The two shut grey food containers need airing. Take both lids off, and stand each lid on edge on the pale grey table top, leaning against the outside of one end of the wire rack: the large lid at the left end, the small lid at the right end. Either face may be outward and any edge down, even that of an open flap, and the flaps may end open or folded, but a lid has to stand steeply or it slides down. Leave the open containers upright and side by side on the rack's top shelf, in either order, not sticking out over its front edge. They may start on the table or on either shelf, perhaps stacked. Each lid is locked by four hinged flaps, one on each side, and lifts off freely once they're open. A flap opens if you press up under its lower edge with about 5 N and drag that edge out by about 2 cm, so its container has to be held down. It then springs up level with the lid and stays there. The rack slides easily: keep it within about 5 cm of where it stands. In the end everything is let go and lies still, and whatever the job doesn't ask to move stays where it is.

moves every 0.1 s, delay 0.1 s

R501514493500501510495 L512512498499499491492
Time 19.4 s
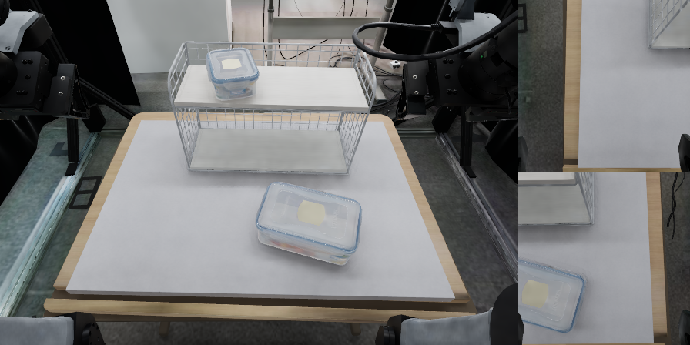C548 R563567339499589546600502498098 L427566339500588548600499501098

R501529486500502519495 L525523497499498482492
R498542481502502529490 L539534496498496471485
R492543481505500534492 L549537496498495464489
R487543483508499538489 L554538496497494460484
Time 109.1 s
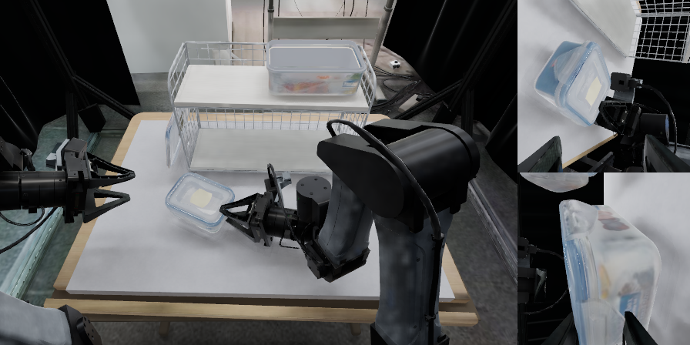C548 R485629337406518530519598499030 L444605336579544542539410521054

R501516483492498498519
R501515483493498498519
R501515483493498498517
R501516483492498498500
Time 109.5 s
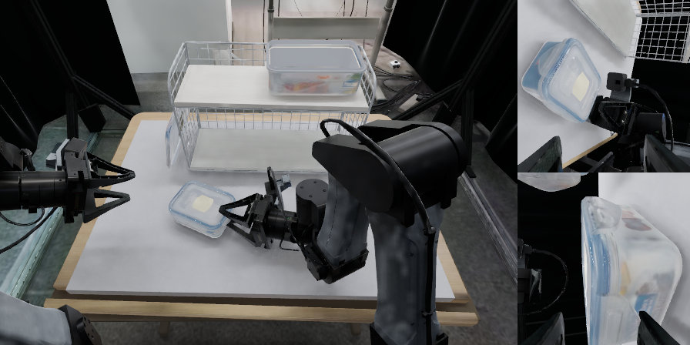C548 R485629337406518530519598500048 L444605336579544542539410521054

R501516482492498498500
R501516482492498498500
R500513484492498498500
R499509487492498497500
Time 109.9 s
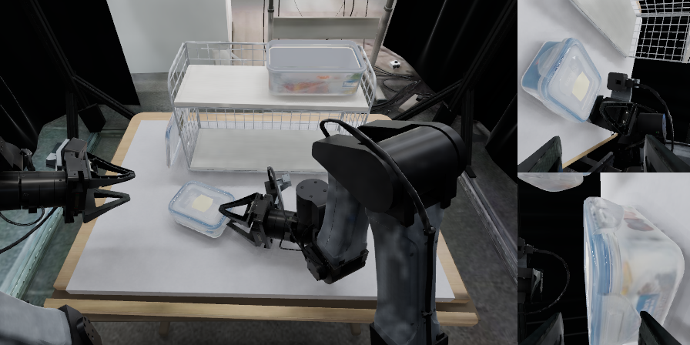C548 R485628337406517530518598500048 L444605336579544542539410521054

R513509483492498497500
R526503481495498499500
R527487479496497499500 L509512495501500499500
R522473478495496498500 L518524489501501498500
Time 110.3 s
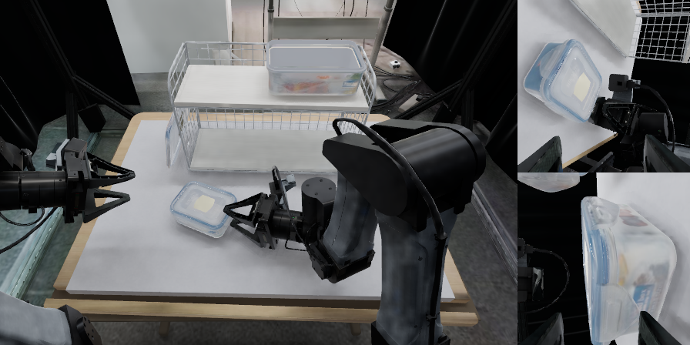C548 R489628336407520529520598496048 L444605336579544542539410520054

R505460480501490497500 L531538478500502495500
R495463484504486496500 L539544471499503492500
R481476493505481493500 L541546467499504489500
R472482501508477492500 L540546466498505487500
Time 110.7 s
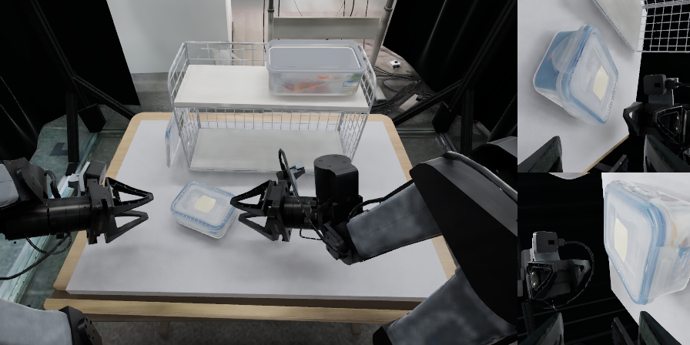C548 R490615334406528519527596493048 L453620331581540543538408512054

R460490506508474490506 L535536474496505488500
R451498508507472489506 L530528482494504489500
R449504507503474488500 L520515489493502491500
R452504505500478488500 L513508488490500492500
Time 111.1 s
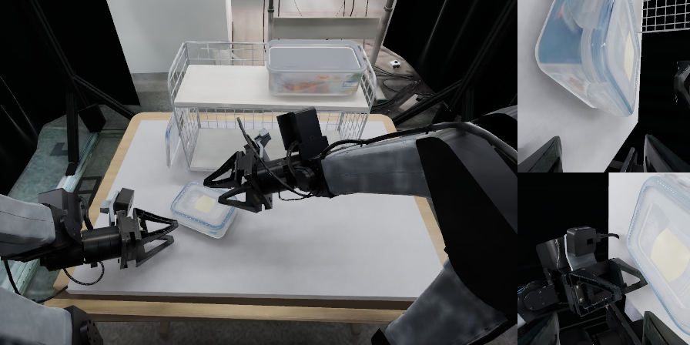C548 R479610338408538498538592500053 L461630328585533540533406506054

R469505500502485493500 L508503489492500495500
R484510498503492497500 L506502491496501497500
R496518495500496497500 L506502492497501498500
R498521493496498496500 L506502492498501498500
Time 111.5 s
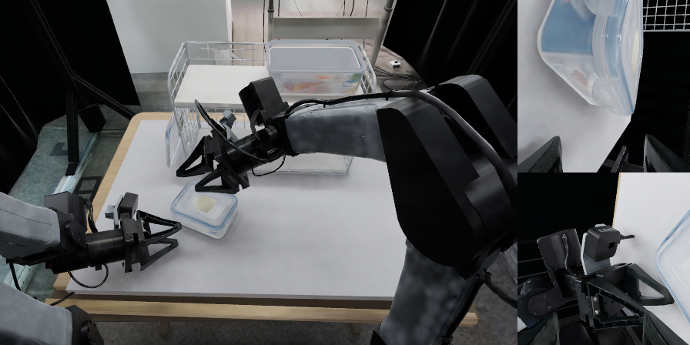C548 R469606341411544486542590511053 L462630327586532539529405511054

R498520493496499496500 L506503492497501498500
R498519493495499496500 L505503492498501498500
R498519493495499496500 L505503492
R497518493495499496500 L505503492
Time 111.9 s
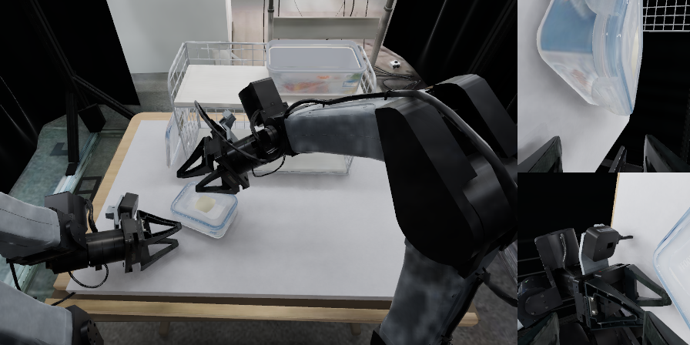C548 R469607341411544486543590511053 L462630327587531539529405512054

R497518493495499496500 L505503492
R497518493495499497500 L505503492
R497519493495499497500 L505503492
R498519493495499497500 L505503492
R498519493495499497500 L505503492
R497519493495499497500 L505503492
R497519493495499497500 L505503492
R497519493495499496500 L505503492
R498519493495499496500 L504502494
R497519493495499497500 L503501496
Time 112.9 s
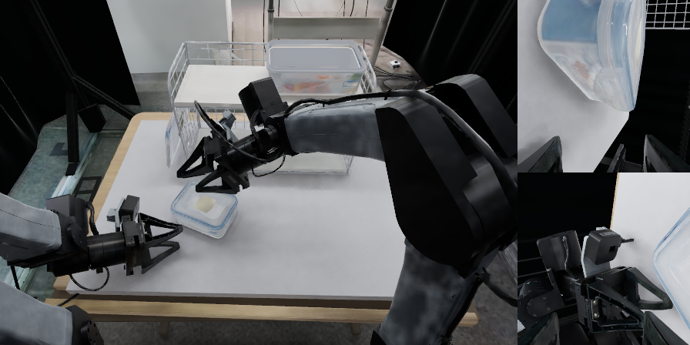C548 R469607341411544486543590511053 L463631325587531538528405513054

R497518493495499497500 L501500498
R497519492495499497500
R497519493495499497500
R498519492495499497500
R498519492495499496500
R498519492495499496500
R498519492495499497500
R500526499495501497500
R502533507495503497500
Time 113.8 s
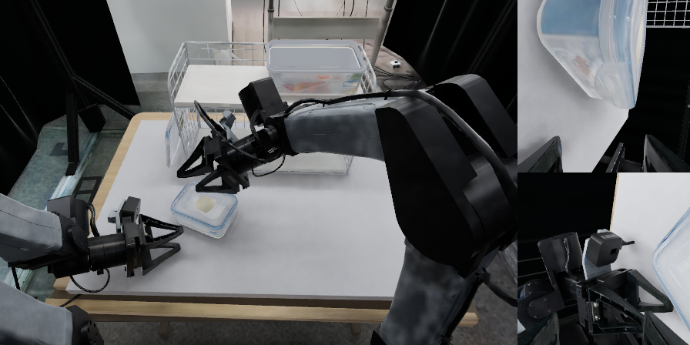C548 R469606341411544487542590512053 L463631325587531538528405513054

R504543507493504496500
R505551503491504495500
R510555497489505492500 L503500508501501500500
R513560490486505488500 L505501517502502500500
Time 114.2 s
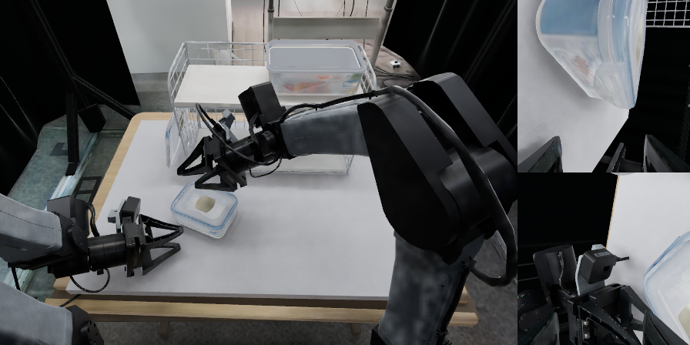C548 R468611345410543490541590514053 L463631325587530538528405512054

R515561488485505486500 L508501522499502498500
R516560487486506485500 L509501524496502496500
R518561485486506485500 L510498527496502495500
R519560483486506484500 L511497528497502495500
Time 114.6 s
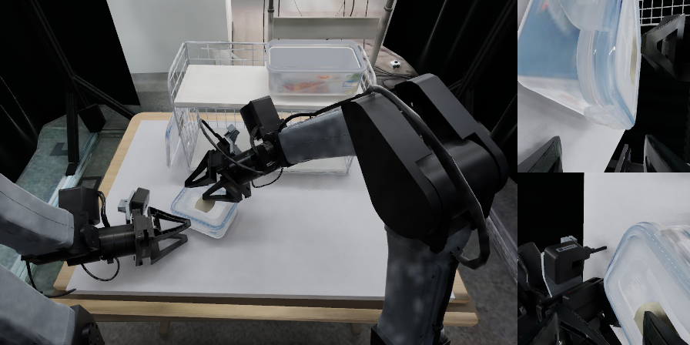C548 R470620345413549491549587508053 L466631331589528536529404505054

R516554483487505486500 L508497519495500496500
R516553484487505486500 L503498511493499497500
R516553483487505487500 L501489508498502493500
R516553483487505487500 L500480507504505489500
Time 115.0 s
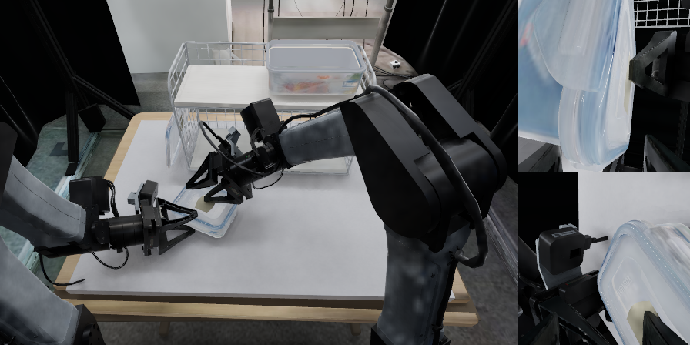C548 R470621345414550491549587507053 L469631335591526533525403506054

R516553483487505486500 L500472505507507485500
R516553483487504486500 L499467504509508484500
R516553483487504486500 L497474505507506488500
R515553483487504487500 L497476506507505490500
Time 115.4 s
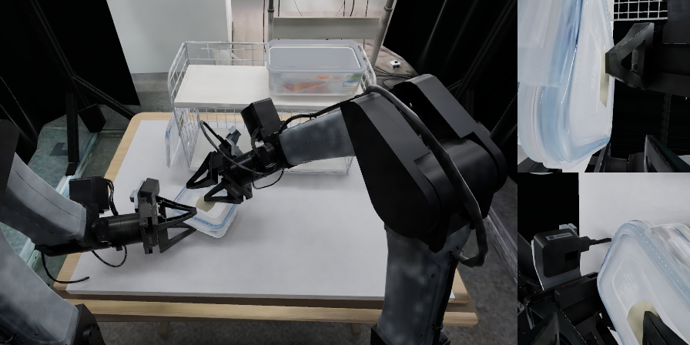C548 R470621346413549491549587507053 L470627334594517530516401504054

R515554483487504486500 L497478501506504491500
R515554482487504486500 L496480497506502492500
R515554482488504486500 L495481493505501492500
R515555483488505485500 L496483488503500493500
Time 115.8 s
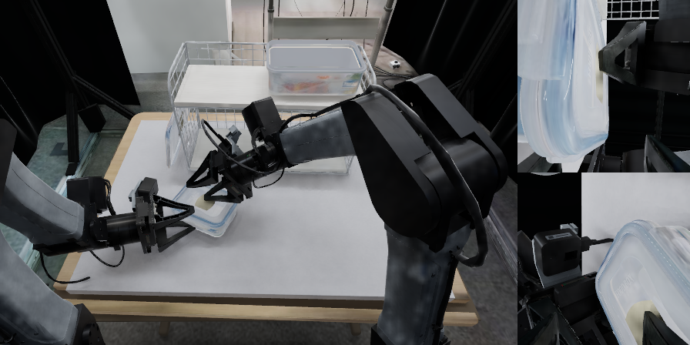C548 R470620346413548491548587507053 L469626333594514530513401503054

R515555483488505485500 L495484487502498493500
R516556483488505485500 L494485487502497494500
R516556483487505485500 L494486486500497494500
R516556482487505485500 L494489487499496495500
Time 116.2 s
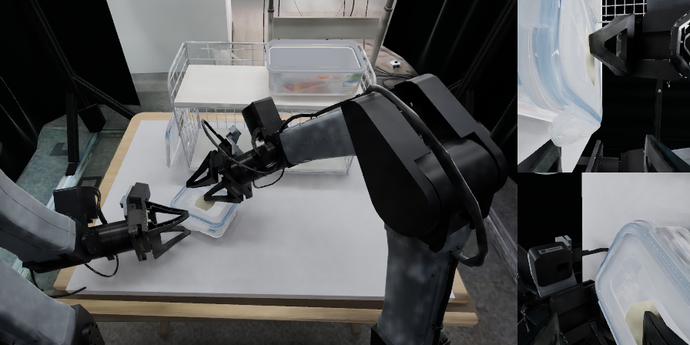C548 R470620346413548491548587507053 L467623329593511535511401502054

R515555483488505485500 L494492491496489504500
R515554483488504485500 L495496495492481513500
R514553483488504486500 L494500502491482512500
R514552484488504486500 L493507508491486508500
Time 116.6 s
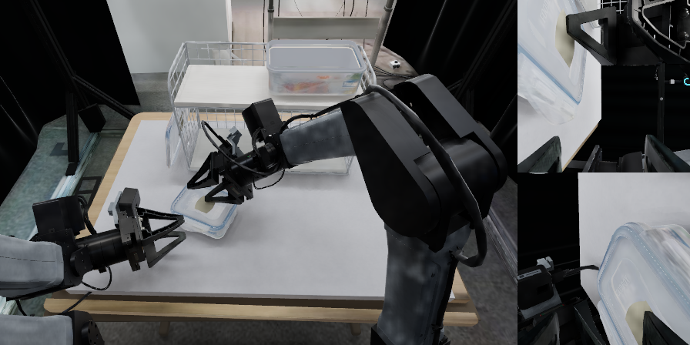C548 R471621346413549491549587506053 L467619325589515544517401500054

R514552484488504486500 L493511508490491503500
R514552484488504486500 L496510505492494501500
R514552484488504486500 L497507504494496501500
R514552484488504486500 L497506503495496501500
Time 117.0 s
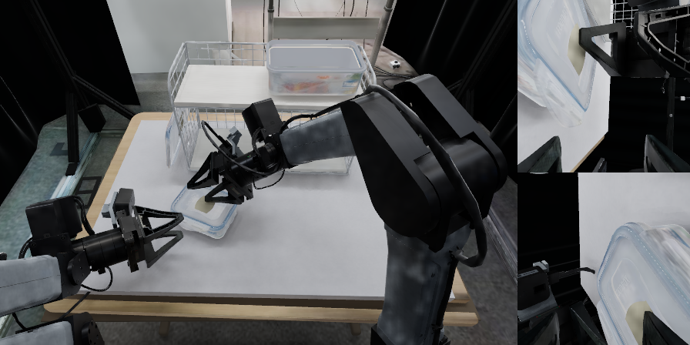C548 R471621346413549491549587506053 L465620326585521549520402507054

R514552484488504486500 L497505503497497501500
R514552484489504486500 L498505503497497501500
R514552484488504486500 L498505503497497501500
R514552484488504486500 L498504503497497501500
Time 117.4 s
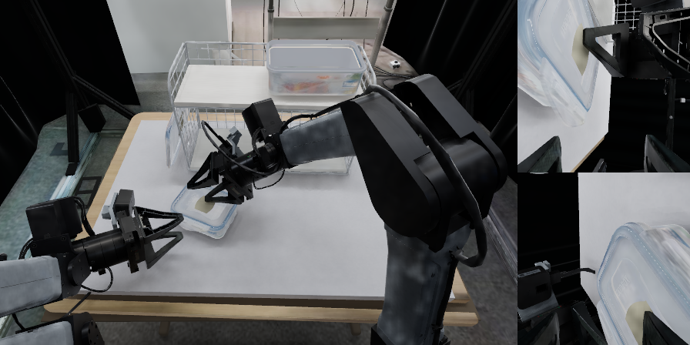C548 R471621346413549491549587506053 L465621326584521549520402508054

R514552484488504486500 L497504504497497501500
R514552484488504486500 L498504504497498501500
R514552484489504486500 L498503504498498501500
R514552484488504486500 L497503504498498501500
R514552484488504486500 L498503504498498501500
R514552484488504486500 L498502504498498501500
R514552484488504486500 L497502504498498501500
R514552484489504486500 L497502504498498501500
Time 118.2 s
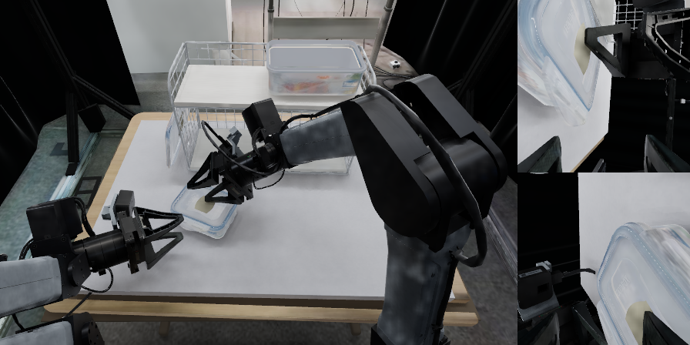C548 R471621346413549491549587506053 L465621325584522549520402509054

R514552484488504486500 L497502504
R514552484488504486500 L497501505
R514552484488504486500 L498501505
R514552484488504486500 L498501505
R514552484489504486500 L497501505
R514552484489504486500 L497502505
R514552484488504486500 L497502505
R514552484488504486500 L497501505
R514552484488504486500 L497501505
R514552484489504486500 L488506513
R514552484489504486500 L479512520499500501500
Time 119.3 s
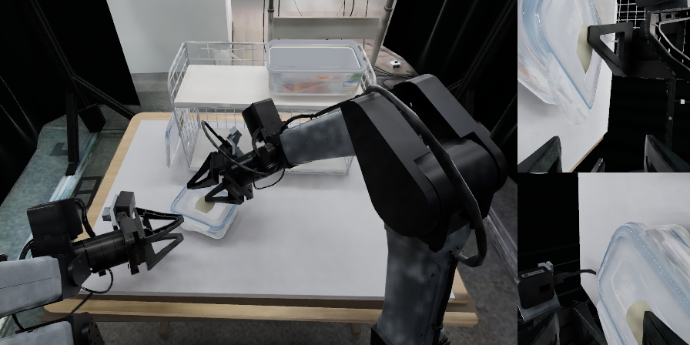C548 R471621346413549491549587506053 L465621325584522549519402511054

R514552484488504486500 L471514528
R514552484488504486500 L467509533509504504500
R514552484488504486500 L469507539514504505500
R514552484489504486500 L472509546518503507500
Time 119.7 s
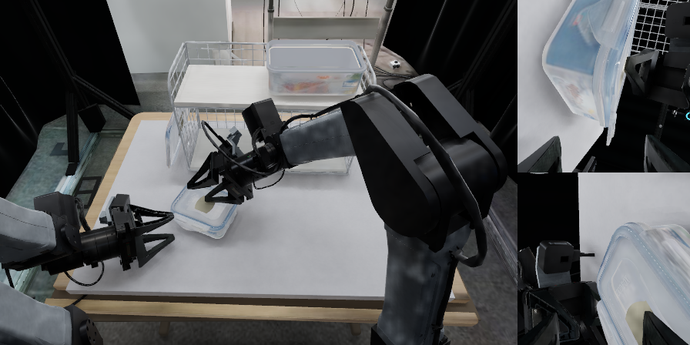C548 R471621346413549491549587506053 L457628333586524545515404524054

R514552484488504486500 L483506543515501505500
R514552484488504486500 L492502538508498502500
R514552484488504486500 L500500534500496498500
R514552484489504486500 L506502530492495494500
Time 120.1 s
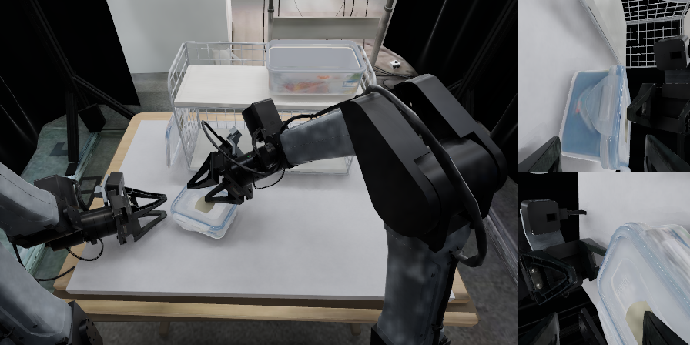C548 R471621346413549491549587506053 L452629345584521550524403501054

R514552484488504486500 L515508517485496492500
R514552484488504486500 L521511506482498492500
R514552484488504486500 L524511496483500493500
R514552484489504486500 L523510491487501495500
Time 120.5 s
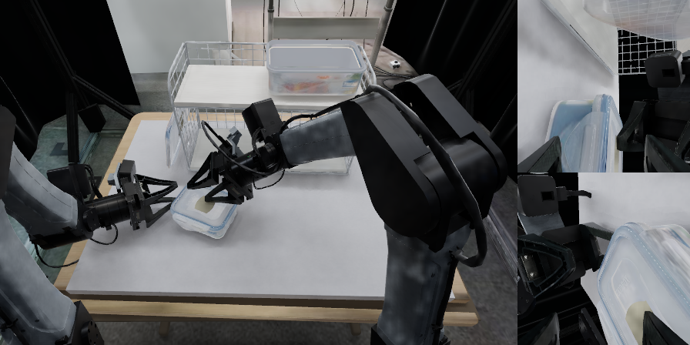C548 R471621346413549491549587506053 L459628350586518547519402502054

R514552484489504486500 L514510494489500497500
R514552484488504486500 L509509494490500497500
R514552484488504486500 L509499494494502496500
R514552484489504486500 L509490494498503495500
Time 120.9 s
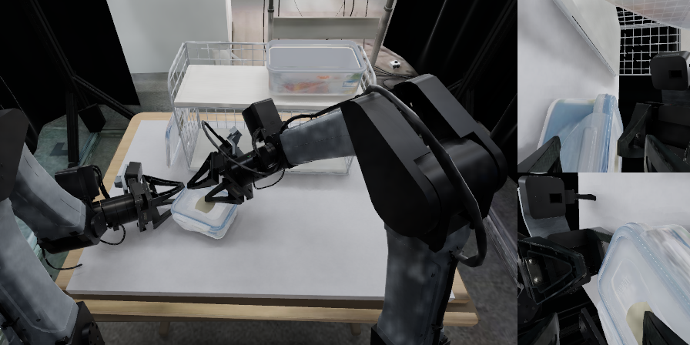C548 R471621346413549491549587506053 L460629351585520549519402506054

R514552484489504486500 L510481495501504495500
R514552484488504486500 L510473495503506495500
R514552484488504486500 L510476495503506495500
R514553484489504486500 L510478495504507495500
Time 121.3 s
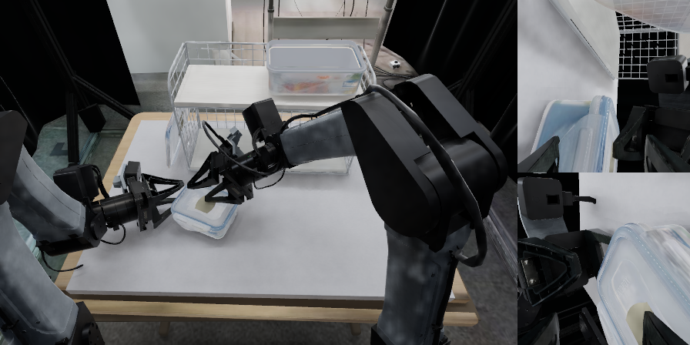C548 R471620346413548490548587506053 L460627351584520551519402507055

R514554485489505485500 L504481497505510493500
R514554485489505485500 L498481500507512491500
R515555485489505485500 L492481502509515489500
R515555485489505484500 L488481503511516488500
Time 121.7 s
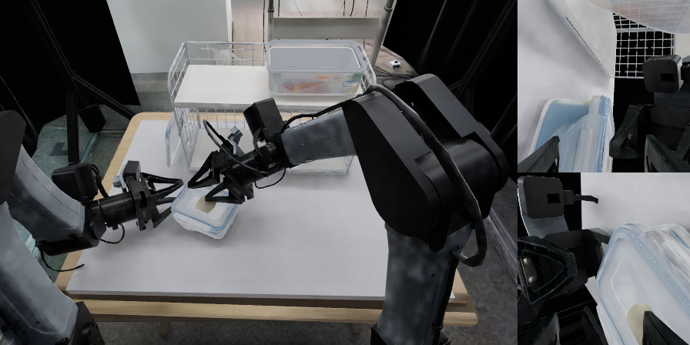C548 R471620345413548490547588506053 L460627351587516547514401507055

R515555485489505484500 L485481506510508493500
R515555486489505484500 L484482509508501498500
R515555486490505484500 L484483511506495501500
R515555486490505484500 L483484513504492503500
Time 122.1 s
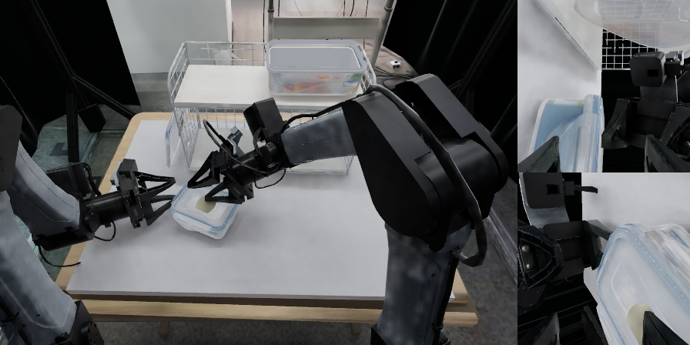C548 R471620345413548490547588506053 L457625351589510545509400504055

R515555486490505485500 L484486513499485506500
R515554486489505485500 L486489512494479508500
R514554484489505485500 L489494510494482506500
R514553484489504486500 L491500510495487504500
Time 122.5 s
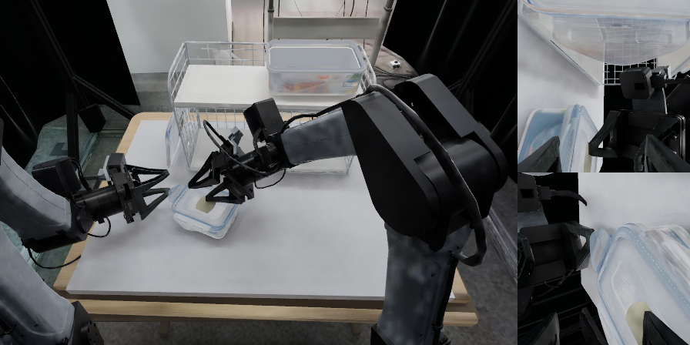C548 R471621346413549491548587506053 L453621353582514555514401505055

R514553484488504485500 L492502509496492502500
R514553484488504485500 L494501507497494501500
R514552484489504486500 L495501506498495501500
R514552485489504486500 L495501506498496501500
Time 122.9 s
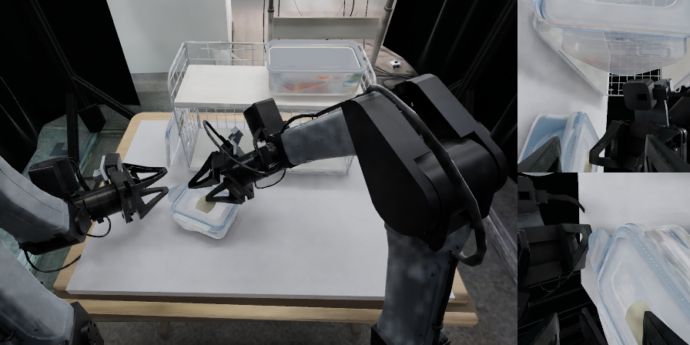C548 R471621346413549491548587505053 L452621354579517559516402508055

R514552484489504486500 L495501505499496501500
R513552484489504486500 L496500505499496501500
R513552484489504486500 L496500505499497501500
R514552484489504486500 L496500505500497501500
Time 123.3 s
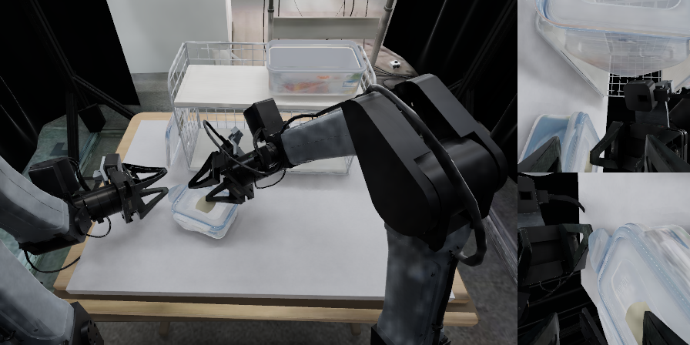C548 R471621346413549491548587505053 L452621354578518559515402509055

R514553484489504486500 L495499505500497501500
R514552484489504486500 L496499505500497501500
R514553484489504486500 L496499505500497501500
R514553484489504486500 L496499505500497501500
R514553483489504486500 L496499505500497501500
R514553483488504486500 L496499505500497501500
R514553483488504485500 L496499505500497501500
R514553483489504485500 L497499505500497501500
R513552484489504486500 L497499504
R514552484489504486500 L498499503
R514553484489504486500 L499499502
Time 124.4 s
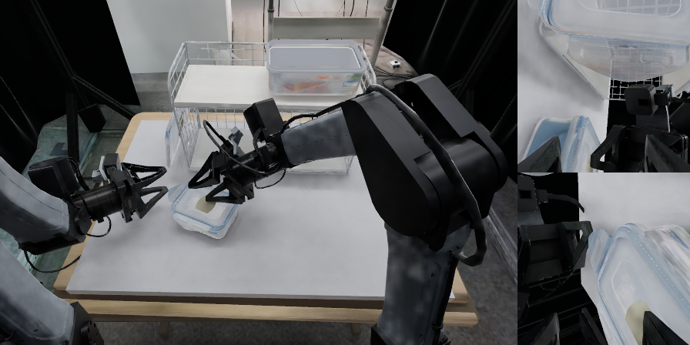C548 R471621346413549491548587505053 L452621355577519561516402510055

R514553484489504486500 L499499502
R514553484489504486500 L499499502
R514553484489504486500 L499499502
R514553484489504486500 L499499502
R510538489492503490500 L499499502
R505522494495502494500 L499499502
R503501496497501497500 L495488497
R500479498500500499500 L492476492499499501500
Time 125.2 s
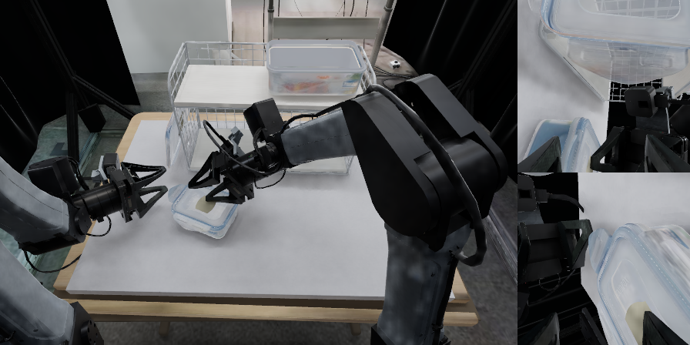C548 R471621346413549491549587505053 L451621354577519561515402511055

R518475492500500497500 L509470483498500507500
R536474488502500495500 L525468480500500513500
R552496490501501497500 L542477483498501517500
R556518493501501501500 L550491486494499517500
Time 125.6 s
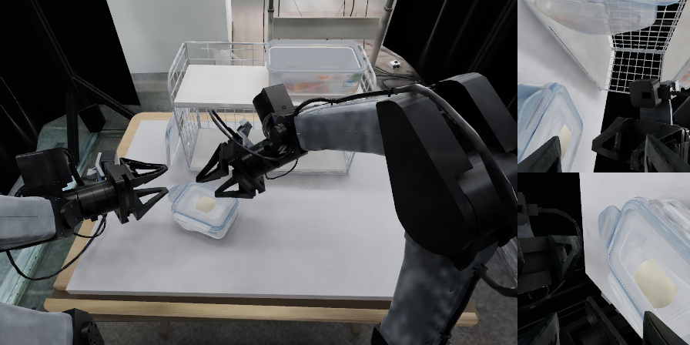C548 R481611345416553493553585503053 L460610346577529558523404518055

R542541505497499510500 L547510496490496514500
R526552512493497518500 L540519506490492511500
R496548523493492524500 L520531510491490507500
R479546524488489524500 L504538511494490504500
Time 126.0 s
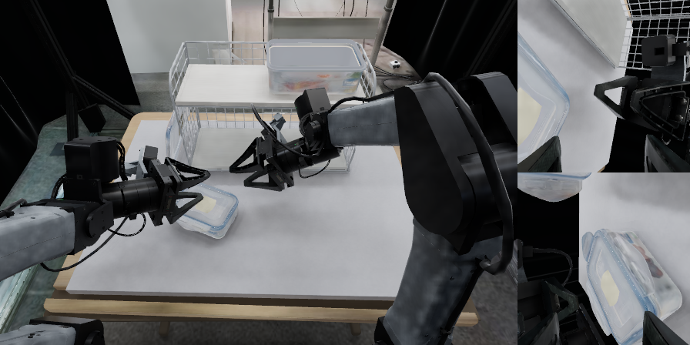C548 R492621354409542496541591506053 L478612344575540553534408521055

R468529517492489521500 L492544501490491504500
R465512506495490518500 L490546491485493505500
R475507491491492511500 L491539487486495505500
R484511483486494505500 L491538485485495506500
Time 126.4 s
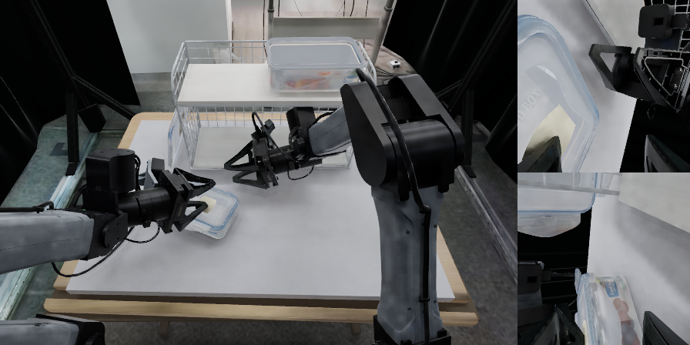C548 R484626364404526491525596513053 L476621345570545556535411528055

R493514484487496502500 L489546480482495507500
R496514487490497501500 L486552476480494508500
R496515487491497500500 L487550477481494508500
R496516488491497500500 L487549477481494508500
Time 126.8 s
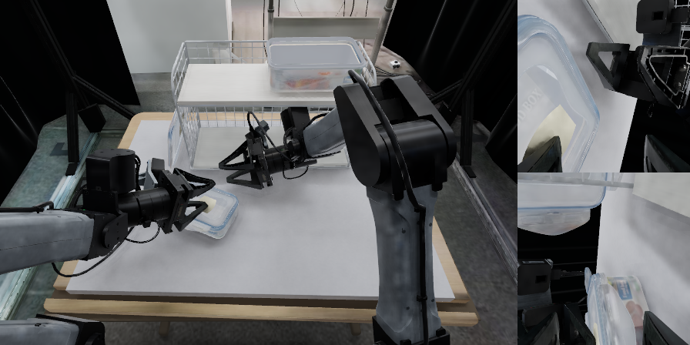C548 R483626363403523488522597509053 L476621345570545556535411528054

R496516488492497500500 L487548478482494508500
R496516488493497500500 L487548478482494508500
R496517487493497500500 L487548478482494508500
R496517488493498500500 L487547478482494508500
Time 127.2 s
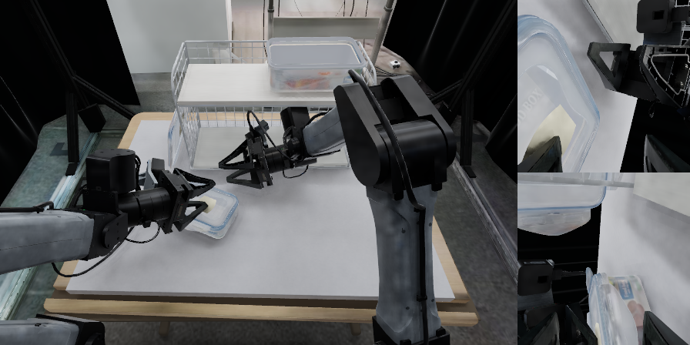C548 R483625363403523487522597509053 L476621345570545556535411528054

R496517488493498500500 L487547478482494508500
R496517487492498500500 L487547478482494508500
R497518486491497500500 L487547478482494508500
R497519485491497500500 L487547478482494508500
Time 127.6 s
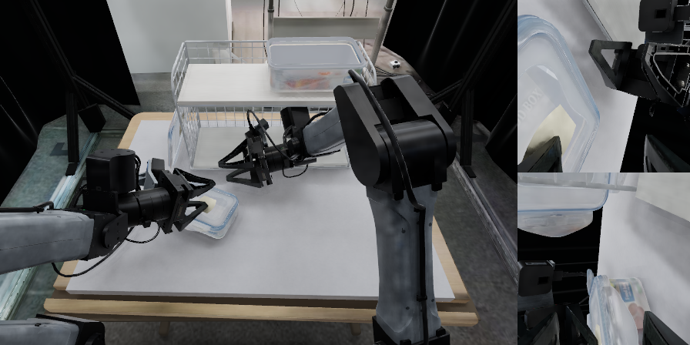C548 R482625363403522488521597510053 L476621345570545556535411528054

R497519485491497500500 L487547478482494508500
R496518487492498500500 L487547478482494508500
R496518487492498500500 L487547478482494508500
R497518486491498499500 L487547478482494508500
